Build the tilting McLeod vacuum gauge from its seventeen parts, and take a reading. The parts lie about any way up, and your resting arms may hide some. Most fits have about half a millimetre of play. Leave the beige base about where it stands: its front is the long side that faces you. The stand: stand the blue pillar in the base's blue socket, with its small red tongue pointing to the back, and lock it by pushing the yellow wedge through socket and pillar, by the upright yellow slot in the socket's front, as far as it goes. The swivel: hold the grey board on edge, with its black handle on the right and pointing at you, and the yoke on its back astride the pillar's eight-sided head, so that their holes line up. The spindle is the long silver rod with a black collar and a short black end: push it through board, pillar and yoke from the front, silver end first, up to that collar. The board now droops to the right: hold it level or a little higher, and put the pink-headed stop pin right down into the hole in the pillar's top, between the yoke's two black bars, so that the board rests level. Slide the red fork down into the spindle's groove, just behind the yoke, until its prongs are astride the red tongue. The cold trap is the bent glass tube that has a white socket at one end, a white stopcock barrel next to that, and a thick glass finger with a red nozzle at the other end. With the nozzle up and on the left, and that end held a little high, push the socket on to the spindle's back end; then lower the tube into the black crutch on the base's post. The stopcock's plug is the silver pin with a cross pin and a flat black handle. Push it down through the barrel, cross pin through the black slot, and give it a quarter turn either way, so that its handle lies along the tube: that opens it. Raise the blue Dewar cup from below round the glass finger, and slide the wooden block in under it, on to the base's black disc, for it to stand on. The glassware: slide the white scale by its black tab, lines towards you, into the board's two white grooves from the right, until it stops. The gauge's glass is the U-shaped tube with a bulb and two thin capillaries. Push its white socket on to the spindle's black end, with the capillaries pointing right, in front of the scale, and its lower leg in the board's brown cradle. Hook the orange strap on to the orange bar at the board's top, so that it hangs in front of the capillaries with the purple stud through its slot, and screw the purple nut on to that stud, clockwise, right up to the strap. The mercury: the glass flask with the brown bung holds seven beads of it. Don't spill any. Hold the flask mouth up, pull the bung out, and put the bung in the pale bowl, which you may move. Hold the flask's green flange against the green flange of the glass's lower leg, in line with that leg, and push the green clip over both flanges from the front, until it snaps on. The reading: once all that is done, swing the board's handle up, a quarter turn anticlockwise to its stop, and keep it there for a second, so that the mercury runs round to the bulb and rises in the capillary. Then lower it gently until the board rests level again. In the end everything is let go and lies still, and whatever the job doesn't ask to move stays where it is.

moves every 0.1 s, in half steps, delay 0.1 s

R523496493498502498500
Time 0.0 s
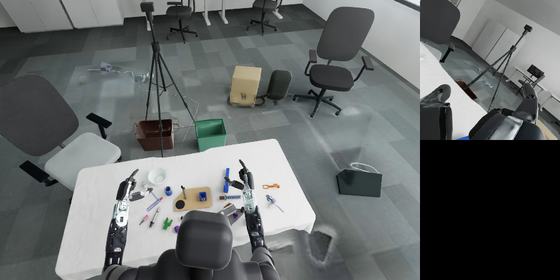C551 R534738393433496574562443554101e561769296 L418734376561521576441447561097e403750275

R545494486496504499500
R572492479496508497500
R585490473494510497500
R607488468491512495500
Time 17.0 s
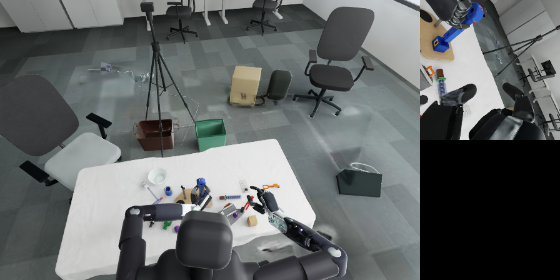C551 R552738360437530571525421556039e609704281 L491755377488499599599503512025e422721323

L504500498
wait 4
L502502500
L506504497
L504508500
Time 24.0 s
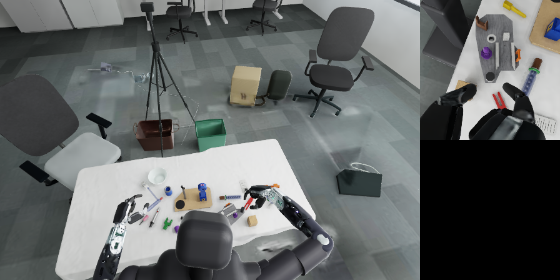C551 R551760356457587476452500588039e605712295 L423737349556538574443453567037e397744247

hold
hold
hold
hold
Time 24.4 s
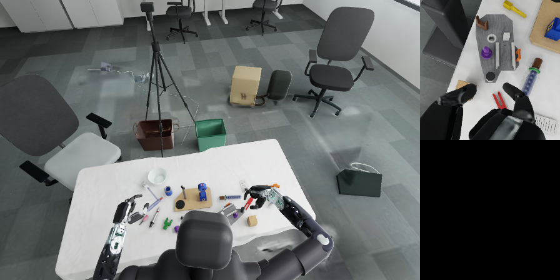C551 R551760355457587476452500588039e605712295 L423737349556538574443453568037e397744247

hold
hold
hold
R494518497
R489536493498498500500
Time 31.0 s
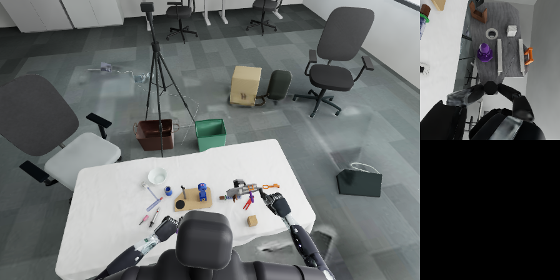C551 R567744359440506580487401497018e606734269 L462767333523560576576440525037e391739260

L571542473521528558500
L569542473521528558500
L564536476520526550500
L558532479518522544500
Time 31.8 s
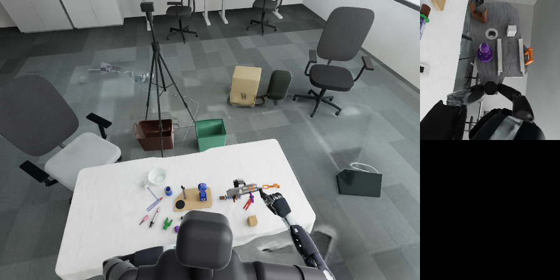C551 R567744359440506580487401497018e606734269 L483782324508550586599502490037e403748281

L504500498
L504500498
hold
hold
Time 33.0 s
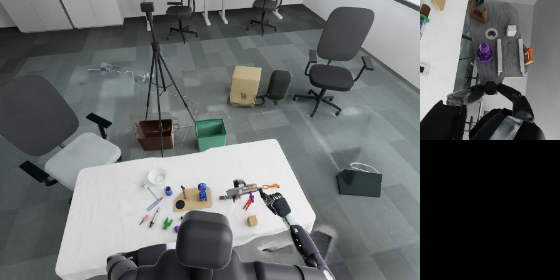C551 R567744359440506580487401497018e606734269 L484788328508550586599503489037e405749285

L504524530
L502520520
L502516516
L502510514
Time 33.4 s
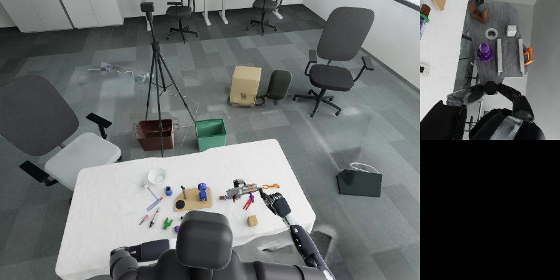C551 R567744359440506580487401497018e606734269 L485794333508550586599503489037e407748290

L503508512e504492520
L501506508500500500466e502490518
L498506502500502502466
L498502498500502500492
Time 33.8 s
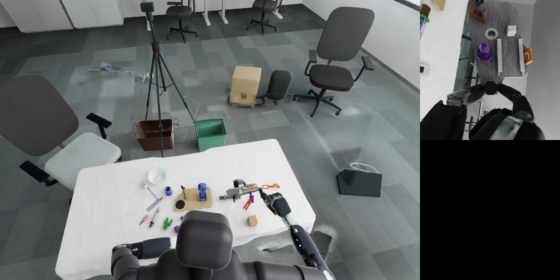C551 R567744359440506580487401497018e606734269 L485795335509549587599503489012e408747293

L498502498500500500492
L498502500498500500492
hold
hold
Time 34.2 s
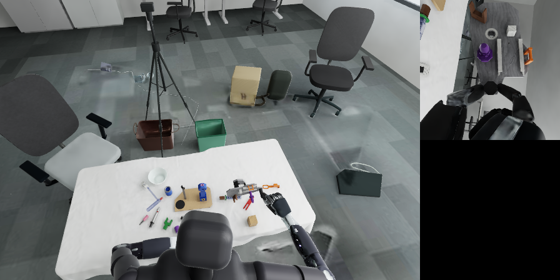C551 R567744359440506580487401497018e606734269 L485795335509549587599502488012e408747293

hold
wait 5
L498486498
L498470498
L503462512502496498492
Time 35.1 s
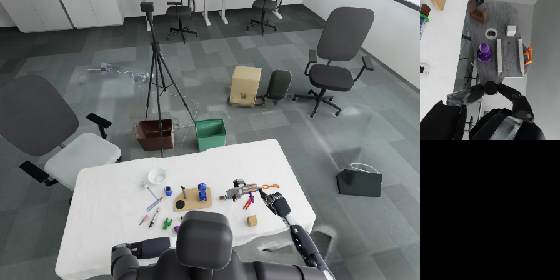C551 R567744359440506580487401497018e606734269 L485793335509550586599503488012e408747293

L511466523502492498492
L525470537501484496492
L536472550501478496492
L539476554500476496492
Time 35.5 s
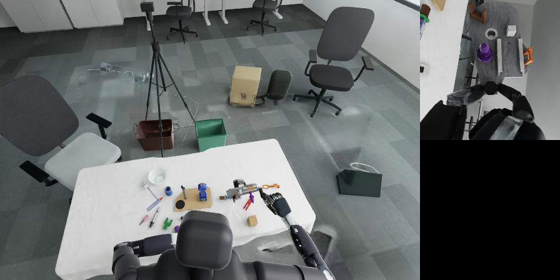C551 R567744359440506580487401497018e606734269 L488788340502550587600502497012e411748295

L539476552499478494492
L527488541499484494492
L518500532501490496492
L509514523502494498492e523514493
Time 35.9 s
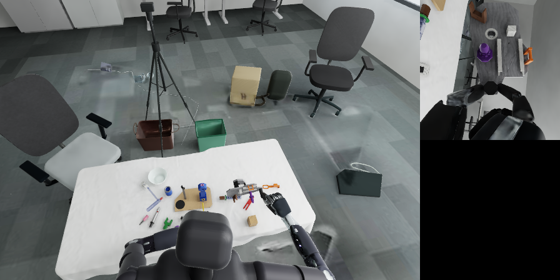C551 R567744359440506580487401497018e606734269 L494785349491551586599500510012e421751298

L504520516e517514488
L499516506
L499504504
hold
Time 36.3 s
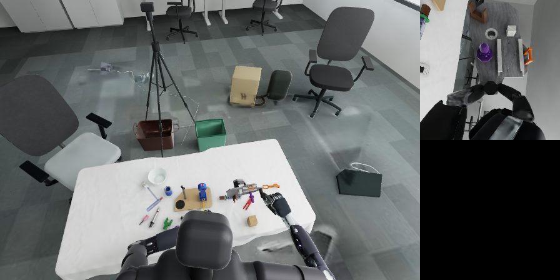C551 R567744359440506580487401497018e606734269 L494788352490550586599500511012e423753297

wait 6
L500498502
L500498504500500502492
L501500508
L499500510
L499500508
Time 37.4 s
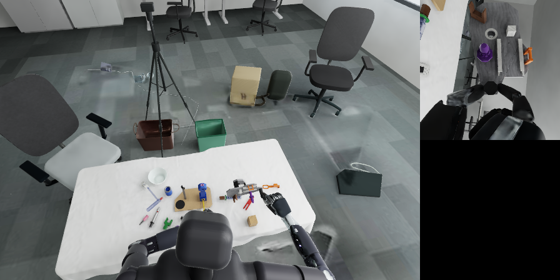C551 R567744359440506580487401497018e606734269 L495788353490550586599500512012e424753298

L499500508
L499500510
L499498508e505506493
L499498508e505506493
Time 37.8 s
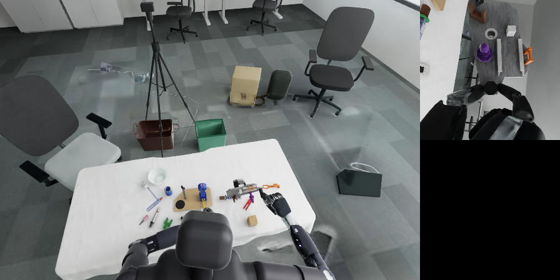C551 R567744359440506580487401497018e606734269 L494788355490550586599500512012e424752298

L497502508
L497502506
L497500508
L495502511
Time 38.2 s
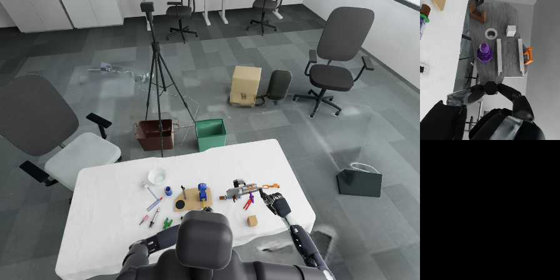C551 R567744359440506580487401497018e606734269 L495788356490550586599499512012e425753298

L495502509
L497502508
L496502513
L495500511502500502492
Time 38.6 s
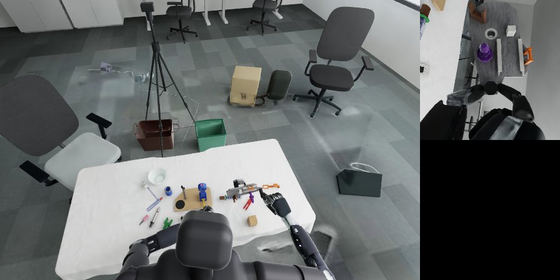C551 R567744359440506580487401497018e606734269 L494788357491550586599499511012e425753298

L494496513504498503492
L494496515
L494496513
L494498513500500502492
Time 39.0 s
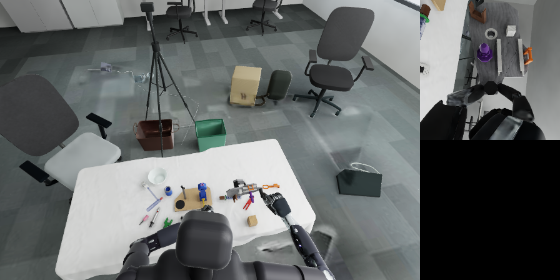C551 R567744359440506580487401497018e606734269 L494788358490549587599500511012e425752299

L494500515498502502492
L496498513
L495498509
L495500511
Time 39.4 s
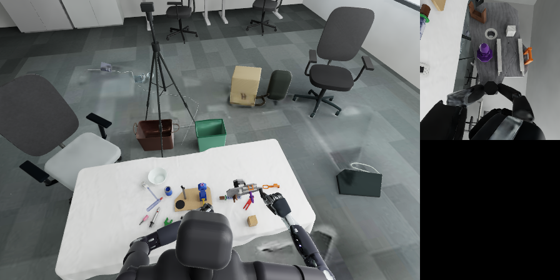C551 R567744359440506580487401497018e606734269 L494788360491550586599501510012e425752300

L497500508
L497500510
L495500511
L497500508
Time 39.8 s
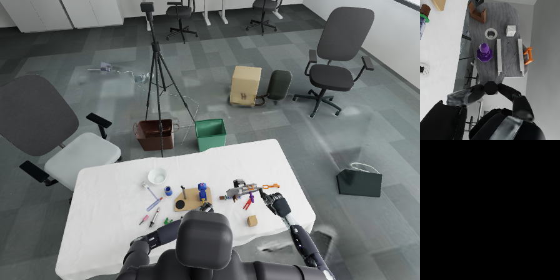C551 R567744359440506580487401497018e606734269 L494788362491550586600501510012e426751301

L497500510
L496500513
L495498511
L495498511502500500492
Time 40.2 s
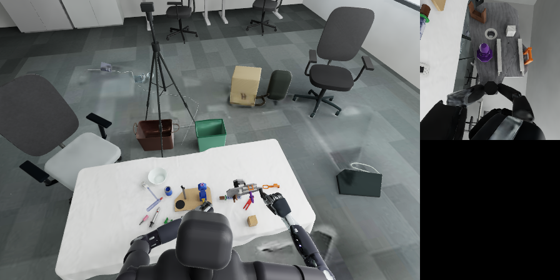C551 R567744359440506580487401497018e606734269 L494788363491550586600501510012e426751302

L496498513
L495496511
L495496511
L496496513
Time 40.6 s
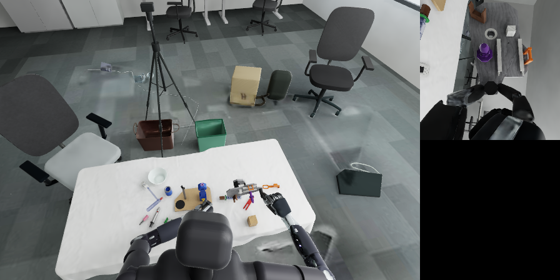C551 R567744359440506580487401497018e606734269 L493788365492550586600501509012e426750302

L496496513
L496496513500500502492
L496496515498500502492
L494496515
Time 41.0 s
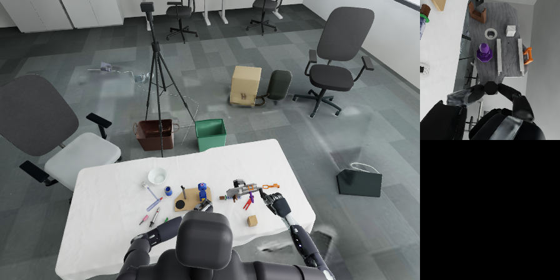C551 R567744359440506580487401497018e606734269 L493788366492550586600501509012e426750303

L496498513
L496498513
L494496515
L493496511
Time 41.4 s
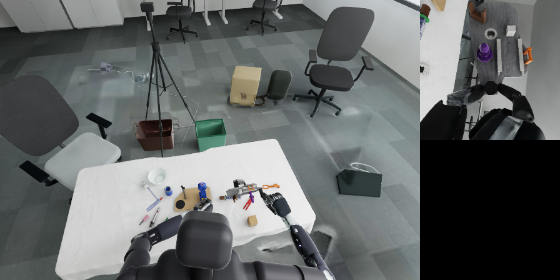C551 R567744359440506580487401497018e606734269 L493788368492551586600502508012e427749304

L495496509
L495496507
L495496507
L495496507
L495496507
L495496507
L495496507
R478500503 L495496507502498502525
R459502507 L495496507502498502525
R435504510e475558507 L496484497502498502515
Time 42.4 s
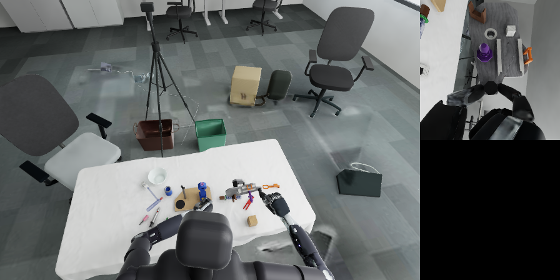C551 R565744360440506580487401498018e605736270 L493787368492551586600502509018e427749304

R423504514e463572511 L498474480500498500505
R409500517 L498464470
R400500519502498502490 L498460466498498496500
R403500516 L483464474496494484500
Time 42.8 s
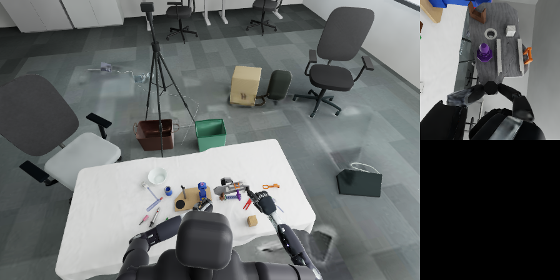C551 R549746363440507580486401498018e599747273 L493781364491550586599501510025e424749302

R413500515500496502490e456550534 L468470482493490473500
R431500511e461542527 L450470486489486463500
R443500509 L444468487488484455500
R457500507 L430466489485478447500
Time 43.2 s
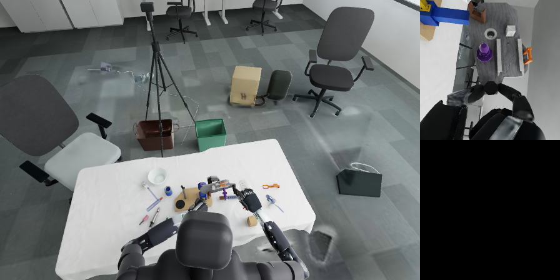C551 R533746366439506579487401498018e592755280 L486774361497556582596479518025e417751295

R465502506 L422462488483476442500
R482502504 L418460486482476440500
R494500501 L417460484482474438500
L415458484482474436500
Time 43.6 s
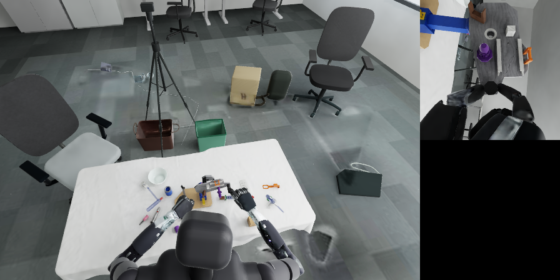C551 R527746367439506579488401498018e589758282 L472765358511565576575444537025e408752281

L418458486484474436500
L418460486484474437500
L419460484482474438500
L420458486482474436500
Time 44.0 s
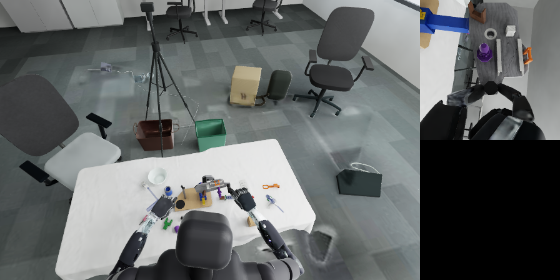C551 R527746367439506579487401498018e589758282 L455755356529564571534424555025e406753266

L422458486482474436500e506502451
L422458486482474436500e509502457
L422458486484476437500
L424458487484476439500
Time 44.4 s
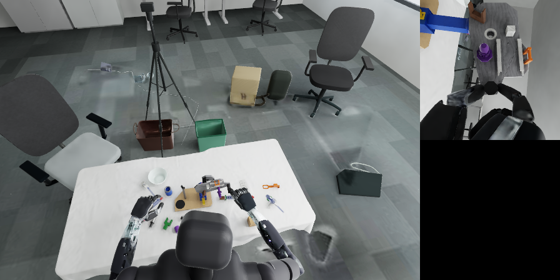C551 R527746367439506579487401498018e589758282 L439746353545555570485427567025e408754256

L428460487485476441500
L438464488487480447500
L446470491488484455500
L471484496493490477500
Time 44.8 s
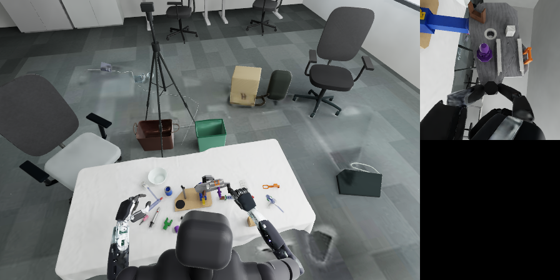C551 R527746367439506579487401498018e589758282 L424738351555542572448449569025e411756252

L492496497499498494500
hold
hold
hold
